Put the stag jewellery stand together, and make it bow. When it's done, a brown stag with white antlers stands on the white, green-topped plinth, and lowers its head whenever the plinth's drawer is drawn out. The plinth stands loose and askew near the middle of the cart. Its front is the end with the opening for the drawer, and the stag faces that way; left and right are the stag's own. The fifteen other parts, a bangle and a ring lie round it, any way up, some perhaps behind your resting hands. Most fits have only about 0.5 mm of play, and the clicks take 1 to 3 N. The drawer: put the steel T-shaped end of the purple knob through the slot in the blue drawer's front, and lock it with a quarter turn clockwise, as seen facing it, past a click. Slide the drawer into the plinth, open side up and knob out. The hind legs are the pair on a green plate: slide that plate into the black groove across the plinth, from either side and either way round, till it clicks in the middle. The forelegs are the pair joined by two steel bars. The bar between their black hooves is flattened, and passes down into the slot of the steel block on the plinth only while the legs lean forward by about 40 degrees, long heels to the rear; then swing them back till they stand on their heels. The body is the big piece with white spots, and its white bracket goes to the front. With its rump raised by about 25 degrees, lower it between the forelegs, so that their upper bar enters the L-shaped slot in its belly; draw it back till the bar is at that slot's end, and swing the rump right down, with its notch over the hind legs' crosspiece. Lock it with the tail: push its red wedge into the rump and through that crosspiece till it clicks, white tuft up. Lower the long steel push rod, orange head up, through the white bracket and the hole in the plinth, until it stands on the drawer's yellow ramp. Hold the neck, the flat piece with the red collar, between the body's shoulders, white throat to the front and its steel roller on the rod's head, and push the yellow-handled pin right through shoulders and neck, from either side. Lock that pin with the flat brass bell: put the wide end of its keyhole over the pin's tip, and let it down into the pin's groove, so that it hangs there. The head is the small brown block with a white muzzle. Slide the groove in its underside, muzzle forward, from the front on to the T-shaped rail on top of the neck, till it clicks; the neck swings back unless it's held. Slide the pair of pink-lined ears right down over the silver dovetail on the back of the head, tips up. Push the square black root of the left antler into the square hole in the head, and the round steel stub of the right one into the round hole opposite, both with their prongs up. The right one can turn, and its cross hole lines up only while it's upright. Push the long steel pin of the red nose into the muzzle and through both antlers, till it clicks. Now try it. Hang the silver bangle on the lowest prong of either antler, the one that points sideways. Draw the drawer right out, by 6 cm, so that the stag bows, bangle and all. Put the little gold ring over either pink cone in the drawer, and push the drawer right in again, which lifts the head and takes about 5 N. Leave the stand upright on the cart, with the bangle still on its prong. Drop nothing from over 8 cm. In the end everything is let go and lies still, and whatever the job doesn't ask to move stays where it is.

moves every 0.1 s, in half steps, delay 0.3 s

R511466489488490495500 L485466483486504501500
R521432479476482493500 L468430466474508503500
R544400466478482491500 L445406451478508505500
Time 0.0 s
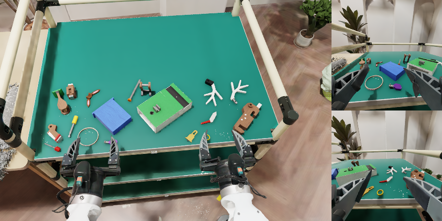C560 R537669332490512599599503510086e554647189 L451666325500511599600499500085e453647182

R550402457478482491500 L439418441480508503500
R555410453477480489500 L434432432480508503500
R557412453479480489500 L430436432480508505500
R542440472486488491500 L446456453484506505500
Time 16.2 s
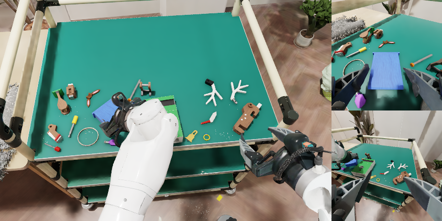C560 R552642317468550580593500537086e584640192 L460678350451571551572500570084e469632243

L496502502502502500460
L498502500500500500460
L498502498500500500460
L498502498500500500460
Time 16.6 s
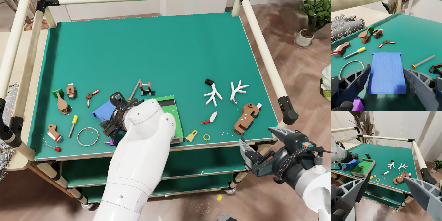C560 R552642317468550580593500537086e584640192 L459680351451570551572500570075e467632244

hold
hold
hold
hold
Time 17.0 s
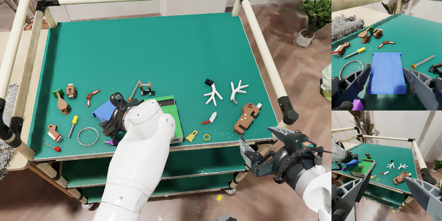C560 R552642317468550580593500537086e584640192 L458680351451570551572500570075e467632244

L500484500504506502490
L502464500508510502490
L506460502516520507490
L510466503522528509490
Re518490499 L512478495521530511490
Re522488499 L516474495521530511490
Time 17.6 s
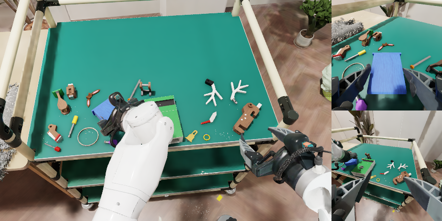C560 R552642317468550580593500537086e584640192 L459676351453567557576498565075e465635240

L522472495521530511490
L524472495521530511490
L528474494521530511490
L530474492521530511490
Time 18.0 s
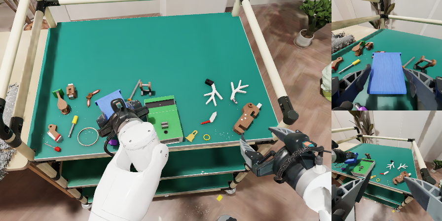C560 R553642317468550580593500537086e586639192 L462670351463554575588496547076e456642231

Re524486499 L535474490521530511490
Re526484499 L535474490521530511490
L537476490521530511490
L537476490521530511490
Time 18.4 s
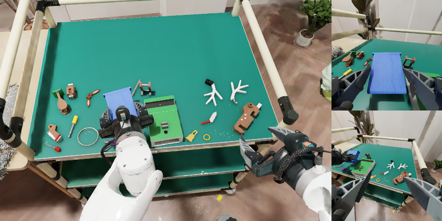C560 R552642317468550581593500537086e587639192 L468665350477539589597497526076e445645224

L539478490521530511490
Re524484499 L539478490521530511490
Re528480500 L539478488521532511490
L539478488521530511490
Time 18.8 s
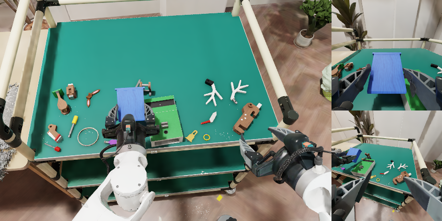C560 R552642317468550580593500537086e589637192 L475661348496523597600502504076e435644220

L537480490521530511490
L536482492521530511490
R498490496501492510500e532474496 L530484494521530511490
R496480492501484518500e542464492 L530484494521530511490
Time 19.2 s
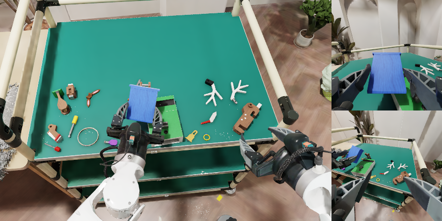C560 R553642317468550580593500537086e592635191 L484657346517508598598510483076e427642219

R494484502499482520488 L524484495521528513490
R479484515501480526488 L524486497521528511490
R464490532502480528483 L520488499521528511490e495490518
R454500544503480526489e515498561 L518492499519528511490
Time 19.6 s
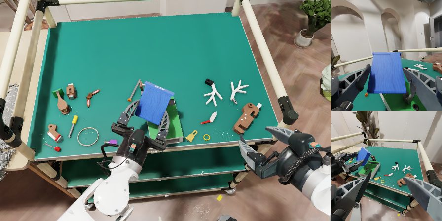C560 R550640316456546577589508545084e597632192 L491653343538496592591521464076e422639220

R466502530501488516494e514496545 L506492502512516507490
R468506532499488514488 L504492504512514507490
R454506540499484520488 L510494499516520507490
R454506544501486518493 L504496502514518509490
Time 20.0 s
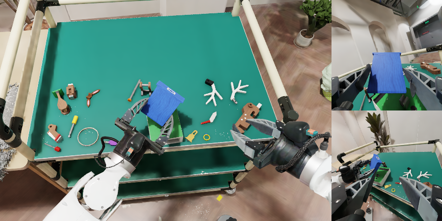C560 R542638321438535570578523558065e599632200 L495652342556487582580533450076e421637224

R452506543501488518489 L504496504510514507490
R447508545501486520489 L504494504510512505490
R449510547501486520494 L502496504508510502490
R451510547499486520500 L504494502504504502490
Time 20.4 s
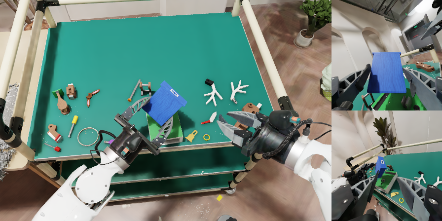C560 R532639328427526563568532566051e597633210 L496651341566483573572541444076e420635228

R456508542499486518500 L504494502
R464506536501490514500 L504494500
R474504531501494512500 L502496500
R481502523499494512500 L502496500
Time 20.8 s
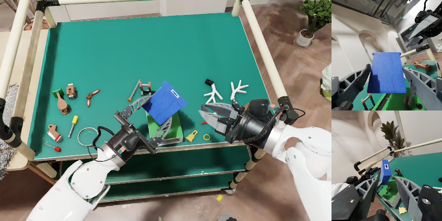C560 R521641336417515553554541573043e591636223 L496651342570482569568545442076e421634230

R485502519499494510500
R487502517500494508500
R491502516500496506500
R493500514500498506500
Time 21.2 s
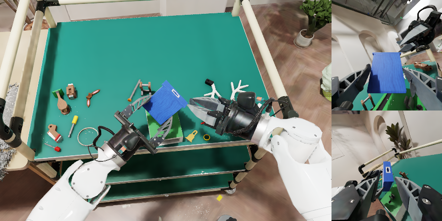C560 R514642340412507547545545577043e586637231 L497651342570482569568545442076e420634230

R493500514500498506500
R493500514500496506500
R495500514500498506500
R499502510
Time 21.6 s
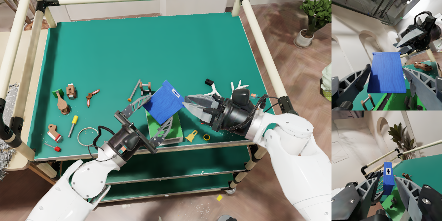C560 R511642342410502543539547579043e583636236 L497651342570482569568545442076e420634230

R504502506
R506500506
R506500506
R506498504
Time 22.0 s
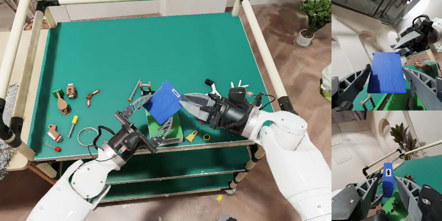C560 R509642343409500541536548580043e581636239 L497651342570482569568545442076e420634230

R506498504
R506500502
R504500502
hold
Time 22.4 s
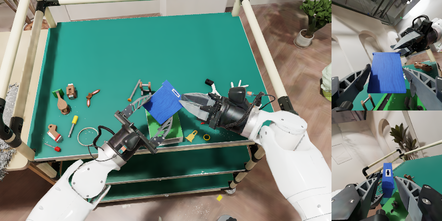C560 R510642344409499541536548580043e581636239 L497651342570482569568545442076e420634230

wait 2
R488500507
R477500513500498502500
R475498511
R481500511
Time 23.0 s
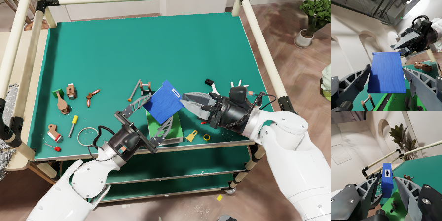C560 R510642344409500542537548580043e581636239 L497651342570482569568545442076e420634230

R483500509
R484498507
R488498505
R488500505
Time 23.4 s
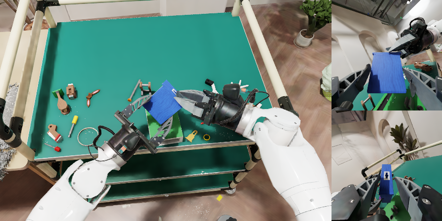C560 R506642346409499541535548580043e578635242 L497651342570482569568545442076e420634230

R486500505
R486500505
R492500504500500500460
R496500502500500500460
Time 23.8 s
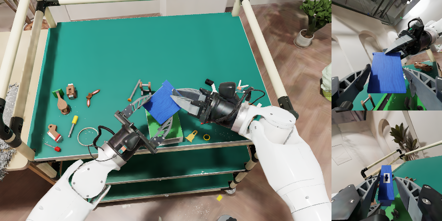C560 R504642348409499541535548580043e576635243 L497651342570482569568545442076e420634230

R498500502500500500472
R498500502500500500473
R498500500500500500473
hold
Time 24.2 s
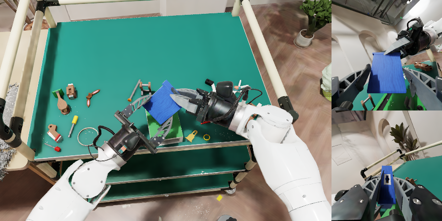C560 R502642348409499541535548580028e576635244 L497651342570482569568545443076e421634230

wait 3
L502500500502502500514
L502500500502502500510
L502502500500500500509
L498504500
hold
hold
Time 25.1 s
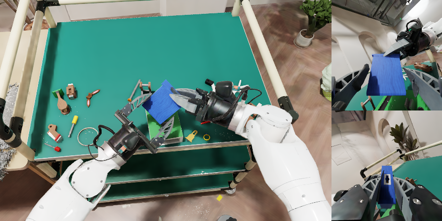C560 R502642348409499541536548580028e575635244 L497650342571481568568545442084e421634230

hold
R502498500 L488500491504500508495
L477498481505500516495
R509476486513506491490 L479492483511500527500
R515454475523514479490 L487486487514500533500
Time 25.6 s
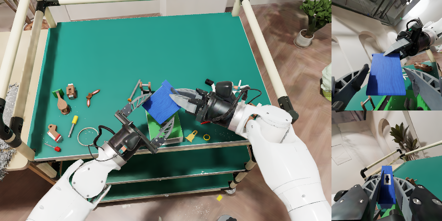C560 R502642348409499541535548580028e576635243 L497651341571482568568546443084e420634230

R518448461527514475490 L490482491516502533500
R516456455527512477490 L492480494516502533500
R515468453527510475490 L492482496518502533500
R515474451527510473490 L494482494518504533500
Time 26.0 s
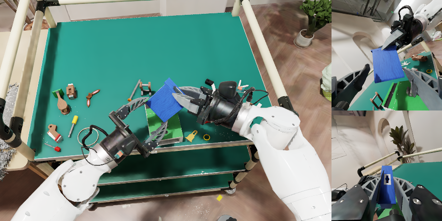C560 R504637345412503547545536582028e580636238 L493650338573491567556563447080e413631227

R513480447527508473490 L492486496518506535491
R513488443527506475490 L494486496518508535491
R511498443525504475490 L494488498518508533495
R511506441525504473490 L496490498518508531500
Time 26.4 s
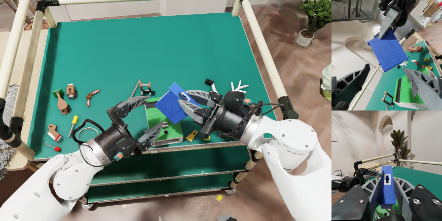C560 R508631336417509555556510582028e589636226 L492648337576502565537581455078e407626227

R509512440527502473490 L496492498518508531491
R507520438527500473490 L496492498520508531491
R505528438527498473490 L496494500520510531495
R503534438525496475490 L496496500518512531500
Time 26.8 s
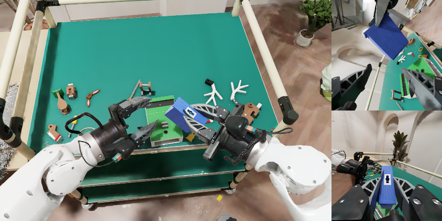C560 R510631325421513560558483579028e597633215 L491646336578512561514593465070e404622229

R503540442525496475490 L498496502520512531492
R503544444527494475490 L498496502520512531492
R499548446527492477490 L500498500518514529495
R497554448525490477490 L500498502520516529500
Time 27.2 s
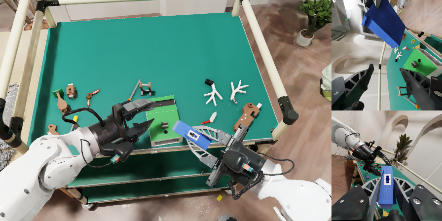C560 R511636313424515563551456574028e603628205 L490646336579522558489597478061e401618230

R496558454527488479490 L498502504520516529491
R498562460527488481490 L498502506520514529491e503494512
R496564468527488481490 L500504506521516527495e505494512
R494562472527486483490 L502502504519518525500
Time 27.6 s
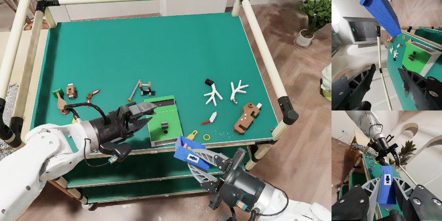C560 R511645303422515561537432564028e606624198 L491647335579531553466594495053e401615233

R491562479529486486490 L502504506519518527491
R491560489529486486490 L504504506521518525491
R488558497529484488490 L504506504519520525495
R488556503531484490490 L504510504519520525500
